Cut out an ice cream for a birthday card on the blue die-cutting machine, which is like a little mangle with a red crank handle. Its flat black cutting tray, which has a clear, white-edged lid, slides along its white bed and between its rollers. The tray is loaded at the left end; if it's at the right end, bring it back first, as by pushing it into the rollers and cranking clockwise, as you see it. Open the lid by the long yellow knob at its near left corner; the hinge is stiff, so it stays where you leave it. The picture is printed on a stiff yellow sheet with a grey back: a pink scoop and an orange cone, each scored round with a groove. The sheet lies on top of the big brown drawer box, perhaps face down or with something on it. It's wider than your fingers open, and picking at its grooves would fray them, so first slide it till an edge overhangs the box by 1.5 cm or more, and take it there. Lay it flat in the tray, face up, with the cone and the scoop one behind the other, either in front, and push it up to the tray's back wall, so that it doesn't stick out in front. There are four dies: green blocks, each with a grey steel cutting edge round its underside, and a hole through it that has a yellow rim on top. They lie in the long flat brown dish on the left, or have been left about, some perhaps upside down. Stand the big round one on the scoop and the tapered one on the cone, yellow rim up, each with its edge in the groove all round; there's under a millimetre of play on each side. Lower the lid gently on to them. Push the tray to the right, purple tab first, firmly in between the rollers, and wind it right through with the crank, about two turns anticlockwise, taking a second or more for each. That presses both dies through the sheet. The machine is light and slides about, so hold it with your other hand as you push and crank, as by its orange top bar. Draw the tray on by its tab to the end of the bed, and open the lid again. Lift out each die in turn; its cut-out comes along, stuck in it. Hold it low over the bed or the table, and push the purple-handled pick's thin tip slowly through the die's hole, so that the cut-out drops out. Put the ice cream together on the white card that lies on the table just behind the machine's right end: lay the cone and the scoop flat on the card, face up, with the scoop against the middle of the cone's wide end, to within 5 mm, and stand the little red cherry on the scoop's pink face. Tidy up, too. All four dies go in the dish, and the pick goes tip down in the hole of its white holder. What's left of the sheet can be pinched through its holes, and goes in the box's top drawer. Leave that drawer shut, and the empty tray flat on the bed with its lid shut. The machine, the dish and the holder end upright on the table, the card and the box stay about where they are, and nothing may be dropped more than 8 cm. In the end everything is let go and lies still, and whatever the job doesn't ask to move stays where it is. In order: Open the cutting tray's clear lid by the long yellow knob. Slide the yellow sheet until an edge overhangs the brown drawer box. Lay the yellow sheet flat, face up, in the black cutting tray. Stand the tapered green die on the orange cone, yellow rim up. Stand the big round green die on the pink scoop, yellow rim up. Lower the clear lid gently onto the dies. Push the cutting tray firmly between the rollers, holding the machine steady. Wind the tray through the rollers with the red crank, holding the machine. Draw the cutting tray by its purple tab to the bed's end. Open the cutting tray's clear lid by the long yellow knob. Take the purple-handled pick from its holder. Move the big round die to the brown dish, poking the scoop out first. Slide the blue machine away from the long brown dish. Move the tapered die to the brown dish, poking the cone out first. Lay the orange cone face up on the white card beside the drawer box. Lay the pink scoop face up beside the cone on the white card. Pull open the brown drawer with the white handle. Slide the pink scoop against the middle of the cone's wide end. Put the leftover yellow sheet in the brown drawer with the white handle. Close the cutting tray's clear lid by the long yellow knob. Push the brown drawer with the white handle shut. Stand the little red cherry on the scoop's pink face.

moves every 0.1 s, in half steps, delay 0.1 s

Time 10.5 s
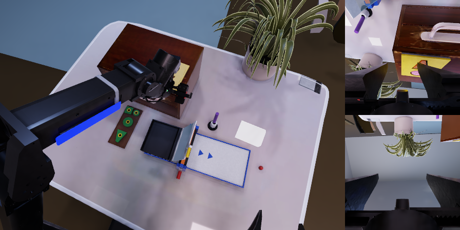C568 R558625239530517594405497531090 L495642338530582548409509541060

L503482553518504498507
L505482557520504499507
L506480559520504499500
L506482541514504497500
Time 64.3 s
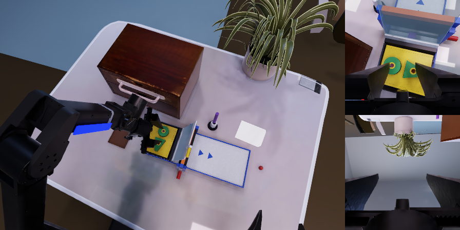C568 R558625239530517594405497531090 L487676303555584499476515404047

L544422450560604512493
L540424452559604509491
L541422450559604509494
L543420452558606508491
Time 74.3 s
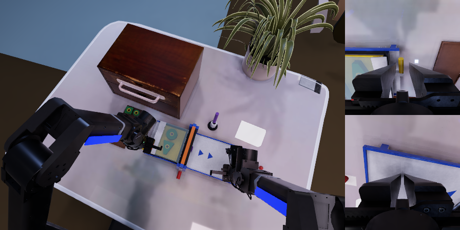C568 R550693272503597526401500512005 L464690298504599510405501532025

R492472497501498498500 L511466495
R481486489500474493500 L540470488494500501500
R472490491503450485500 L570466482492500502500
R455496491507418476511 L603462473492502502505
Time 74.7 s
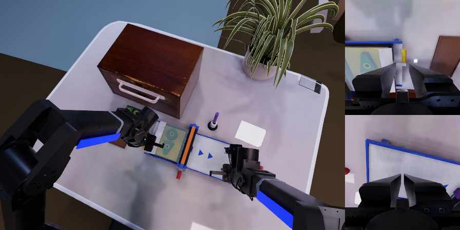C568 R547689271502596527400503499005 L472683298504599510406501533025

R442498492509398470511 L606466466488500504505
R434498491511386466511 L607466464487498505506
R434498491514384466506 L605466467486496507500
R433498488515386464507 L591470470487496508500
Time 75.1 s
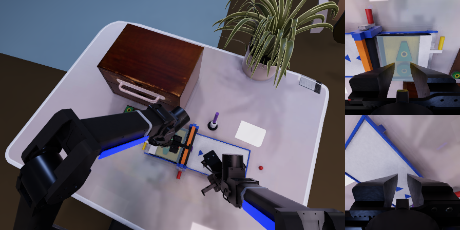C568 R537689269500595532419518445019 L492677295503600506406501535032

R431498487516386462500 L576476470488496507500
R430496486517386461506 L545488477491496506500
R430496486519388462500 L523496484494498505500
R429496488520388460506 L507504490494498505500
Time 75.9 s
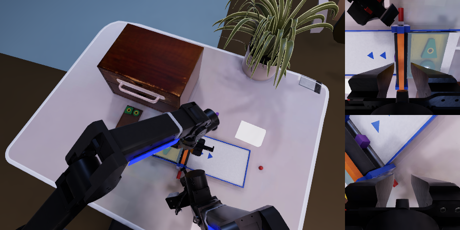C568 R508690264488589545559542431031 L507676290499600500406499533033

R452502506521410461500 L501510496
R467508509515438474500
R475512512510462485500 L501500496
R484522513505482493500 L501500496
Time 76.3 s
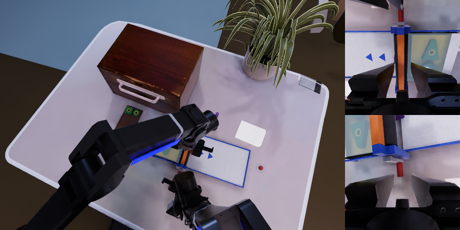C568 R502692266485587548588534466031 L507677290499600500406499533033

R487530515501492498500 L501502496
R492520509 L501500496
R496506502
hold
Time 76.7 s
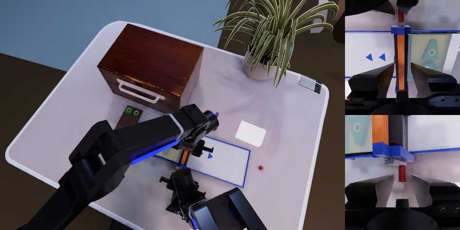C568 R500695268484587548589533469031 L507677290499600500406499533033

hold
hold
R498500496
hold
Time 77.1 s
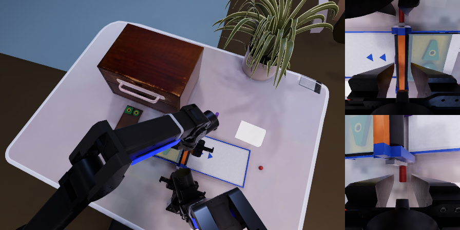C568 R500695268484586548589534469031 L507677290499600500406499533033

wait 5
R495508507 L500514500
R492516516 L500526500
R492516516 L500526500
R495514511 L500520500
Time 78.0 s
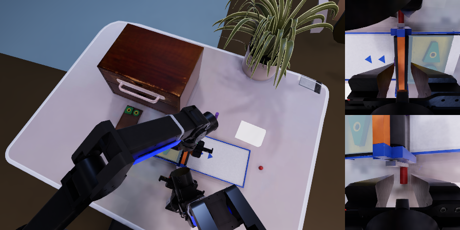C568 R499697270484586547589534469031 L506681290499600499406499533033

R497508505500500500469 L502508501501500498467
R499504502500500500469 L502504501501500498467
R498500503502500501482 L502502501501500498480
R495500504501500503487 L499502502502500501488
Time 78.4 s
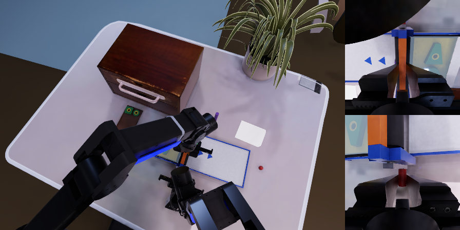C568 R499699270484587547589533469014 L507681290499600499406500533013

R495498504502500501487 L499502502502500501488
R495498504502500501487 L499502502502500501488
R518502498499502497490 L489518495499500504490
R540504491500506493490 L479534488496500509490
R560494490501508491490 L474542485495500511490
R577484490502510487490 L469548481492500512490
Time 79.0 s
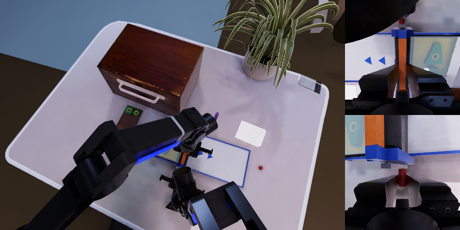C568 R501698269483586547589534469014 L507681290499600499406500533013

R563464497506506492490 L469548481492502512490
R546448507509504497490 L472544484492502512490
R523434516511500502490 L472544484492500512490
R501424523513498506490 L472544484495500511490
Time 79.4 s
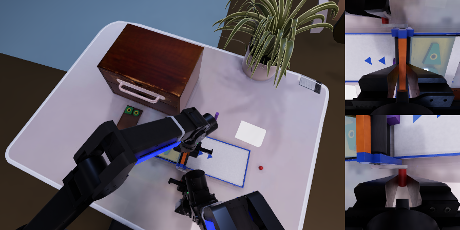C568 R509691266483586548589535469014 L507681290499600499406499533013

R477420530515496510490 L472544484493500510490
R458416537517492514490 L472544484493500510490
R458432537515492513490 L472544484493500510490
R438434538513490516490 L472544484493500510490
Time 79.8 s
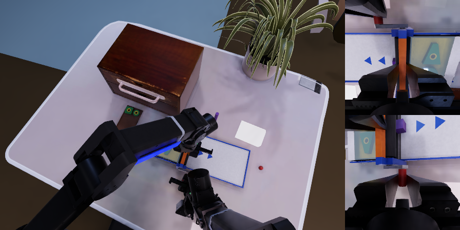C568 R508683267481586548588537469014 L507681290499600499406500533013

R422434536512488518490 L472544484492500512490
R410442533509488518490 L472544484492500512490
R410460526506488516490 L472544484493500510490
R425486514500490507490 L472544484493500510490
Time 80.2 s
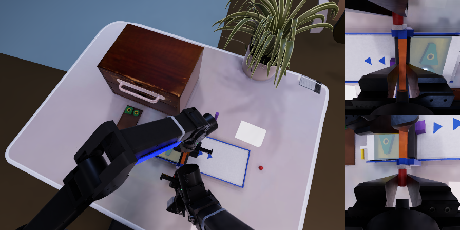C568 R500677270478585548587539470014 L507681290499600499406499533013

R426500510498492506490 L472544484493500510490
R436520505495494504490 L472542484493500510490
R451538498493496500490 L474544485493500510490
R470554491492498497490 L474544485493500510490
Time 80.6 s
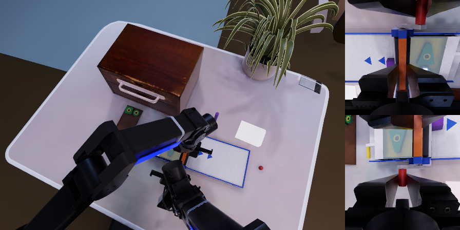C568 R492680272481586547588535470014 L507682289499600500406500533013

R490566483490500493490 L472542484492500512490
R514574476489502488490 L474542485493500510490
R536578469487504484490 L472544484493500510490
R537560467488504485490 L474544485493500510490
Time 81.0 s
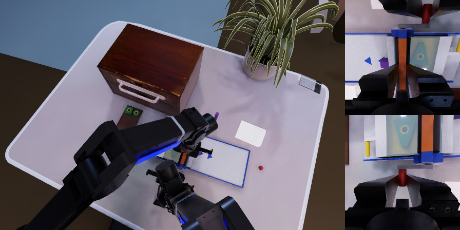C568 R490691273484587547589533469014 L507682289499600499406499533013

R556556463488506482490 L474542485493500510490
R573560460487510479490 L472544484493500510490
R566554460486508478490 L474544485493500510490
R574542466489510480490 L474542485493500510490
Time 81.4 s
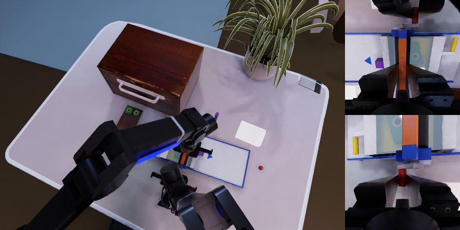C568 R496698271489588546590528468014 L507682289499600499406499533013

R578532471493512486490 L472542484493500510490
R579520476497510491490 L472544484493500510490
R580508482500510490490 L474544485493500510490
R576492489501508491490 L474542485492500512490
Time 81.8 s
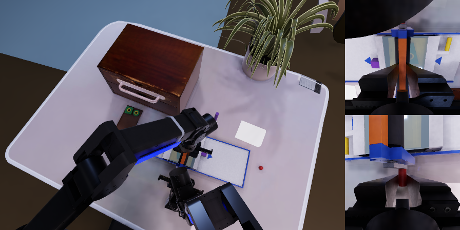C568 R501698269486587548589532468014 L507682289499600500406500533013

R567476497505506493490 L474542485492500512490
R553458504507504497490 L472542484493500510490
R538444511510502500490 L472544484493500510490
R514430519512500503490 L474544485493500510490
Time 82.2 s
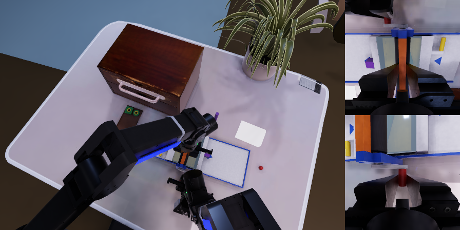C568 R507694267483586548589534469014 L507682289499600499406499533013

R494420527514496507490 L474542485493500510490
R491440530513498506490 L474542485493500510490
R469438535514494512490 L472542484493500510490
R452430538514492515490 L472542484493500510490
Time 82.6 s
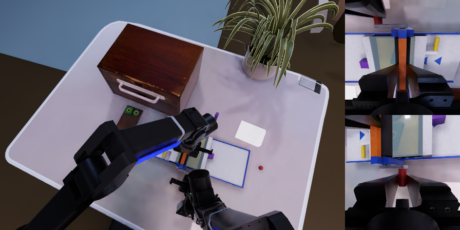C568 R509685266482586548588536469014 L507682289499600499406499533013

R451434537514492515490 L474544485493500510490
R441442537513490516490 L474542485493500510490
R438448535513490516490 L472542484493500510490
R434450533513488516490 L472544484493500510490
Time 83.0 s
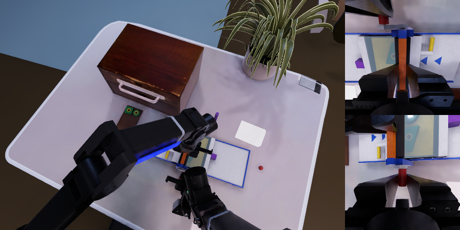C568 R504679268479585548587539470014 L507682289499600499406499533013

R445458528513488513490 L474542485493500510490
R458474520507492505490 L474542485492500512490
R457480517503496502490 L472542484492500512490
R459486513502498501490 L472542484493500510490
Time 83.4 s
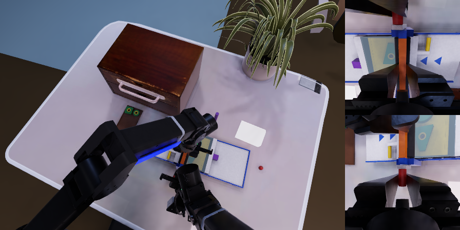C568 R499677270479586547588538470014 L507682289499600499406499533013

R466486511 L472542484493500510490
R476490510503498502490 L474542485493500510490
R483496508502498501490 L472542484493500510490
R487500508501500498490 L472542484493500510490
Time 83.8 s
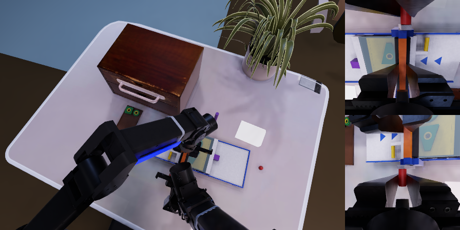C568 R498677270482586547588536470014 L507682289499600499406499533013

R493504507501502496490 L474542485493500510490
R497502505 L472542484493500510490
R501500506 L472542484492500512490
R502500504 L474542485493500510490
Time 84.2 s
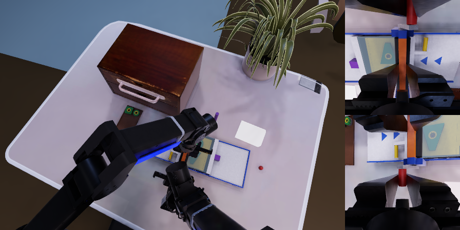C568 R496678271482586547589535470014 L507682289499600499406500533013

R502500504 L472542484493500510490
R502500504 L474542485493500510490
R502500504 L472544484492500512490
R502500504 L472542484492500512490
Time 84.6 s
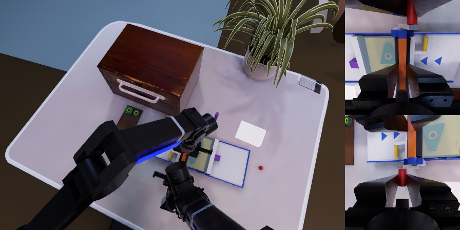C568 R496678271483586547589534469014 L507682289499600499406499533013

R503500502 L474542485493500510490
R503498502 L472542484493500510490
R503498502 L472542484493500510490
R483502503501498503490 L479532488494500508490
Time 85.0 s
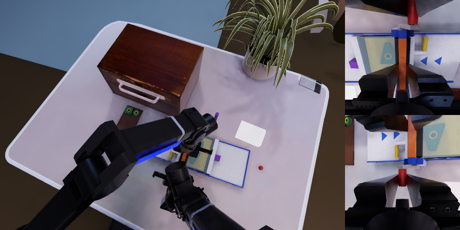C568 R496678271483587547589534469014 L507682289499600499406499533013

R465506505500496507490 L483522493497500505490
R456522501497496505490 L475534488494500508490
R452534496494494505490 L466546482492500512490
R469550489492496502490 L468544483492500512490
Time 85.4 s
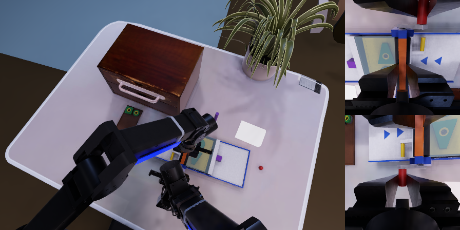C568 R492681272483587547589534469014 L507682289500600500406500533013

R488560482489500498490 L470542484492500512490
R507560476490500493490 L470542484492500512490
R519556472488502492490 L470542484492500512490
R526550469488504489490 L470542484492500512490
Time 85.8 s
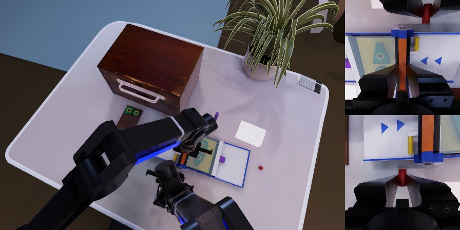C568 R489689273484587547589533469014 L507682289500600500406500533013

R527542468488502489490 L470542484492500512490
R529538471491504492490 L470542484492500512490
R530536477493504493490 L471542483492500512490
R531534480493504493490 L470542484492500512490
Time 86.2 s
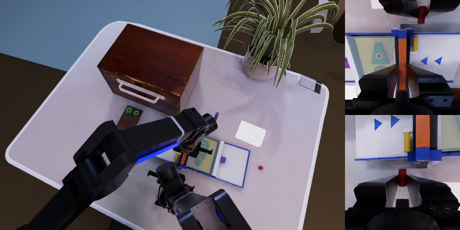C568 R491694273486587547590532469014 L507682289499600500406500533013

R528526483493504495490 L470542484492500512490
R518516488496502499490 L471542483492500512490
R510508492499500504490 L470542484493500510490
R505502496501500506490 L470542484493500510490
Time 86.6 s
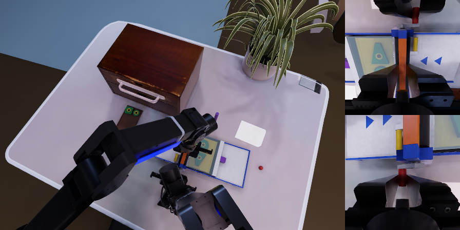C568 R493696272485587547590532469014 L507682289500600500406500533013

R503500499503500507490 L470542484492500512490
L470542484492500512490
R503500499 L470542484492500512490
R504502498 L470542484492500512490
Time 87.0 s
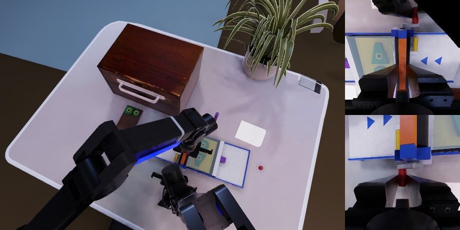C568 R493696272483586548589535469014 L507682289500600500406500533013

R506502499 L470542484492500512490
R506502499 L470542484492500512490
R504500498 L470542484492500512490
R504500498 L470542484492500512490
R506502499 L470542484492500512490
R504502498 L470542484492500512490
L470542484493500510490
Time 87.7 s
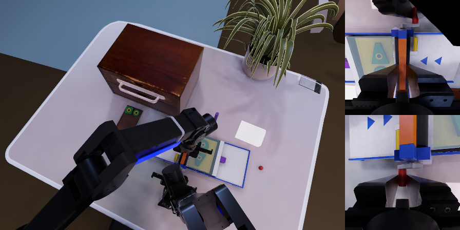C568 R493696272482586548588535469014 L507682289499600499406500533013

L470542484493500510490
L470542484492500512490
L470542484492500512490
L470542484492500512490
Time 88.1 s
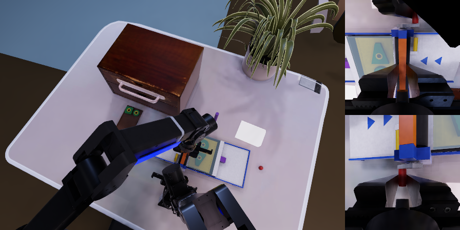C568 R493696272482586548588536469014 L507682289500600500406500533013

R503500499499500497521 L470542484492500512490
R503500499499500497521 L470542484492500512490
R505482486498500499516 L470542484492500512490
R499462473 L470542484492500512490
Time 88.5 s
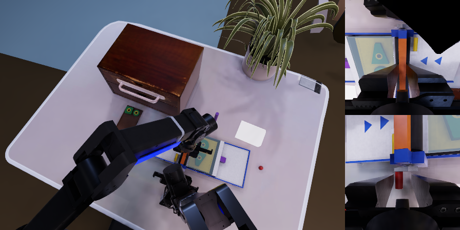C568 R495696272485586549589533468032 L507682289499600500406500533013

R520440460483516518500 L470542484492500512490
R538430451467536531500 L470542484492500512490
R565430457452556545500 L470542484492500512490
R578436464443568555500 L470542484492500512490
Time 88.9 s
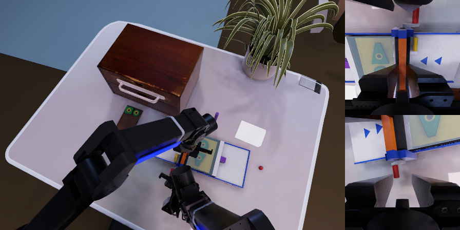C568 R501684267482589541579538452034 L507682289499600499406500533013

R588446480438576562500 L470542484493500510490
R589448498439580565500 L471542483493500510490
R585462517443578565500 L470542484492500512490
R581476526446574565500 L470542484492500512490
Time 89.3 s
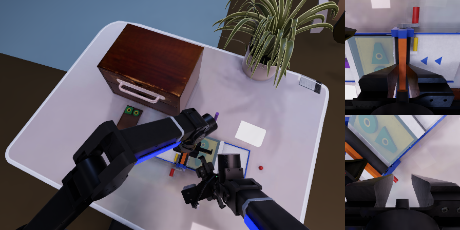C568 R524674267463590523521532408034 L507682289500600500406500533013

R571504546457562556500 L470542484492500512490
R564524558465552548500 L470542484492500512490
R552534562473542540500 L470542484492500512490
R543532561478536536500 L470542484492500512490
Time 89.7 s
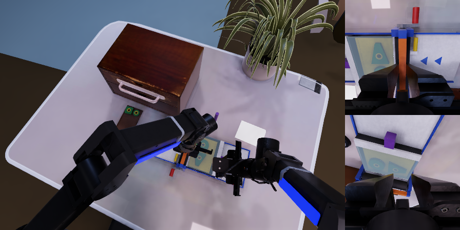C568 R540679278446582520479510403034 L507682289499600500406500533013

R524530543485524526500 L470542484492500512490
R506528523492514519500 L470542484492500512490
R492528509497506512500 L470542484492500512490
R490530508499502509500 L470542484493500510490
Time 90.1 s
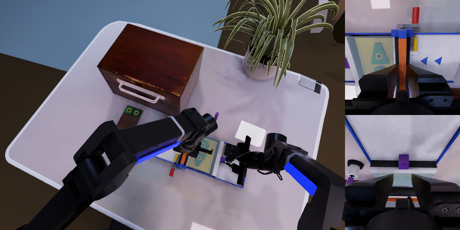C568 R545686283441578521467501405034 L507682289499600499406500533013

R492516509501500506500 L470542484493500510490
R493500507501500506500 L470542484492500512490
R493490507503500507500 L470542484492500512490
R491492506501500506500 L471542483492500512490
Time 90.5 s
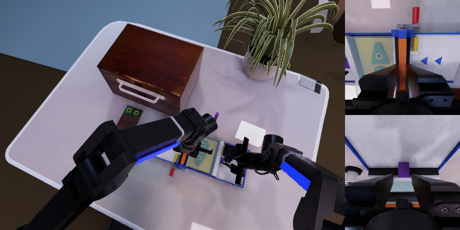C568 R545689284441578521467500406034 L507682289500600500406500533013

R489492505 L470542484492500512490
R489492505 L470542484492500512490
R493494503 L470542484492500512490
R494496501 L470542484492500512490
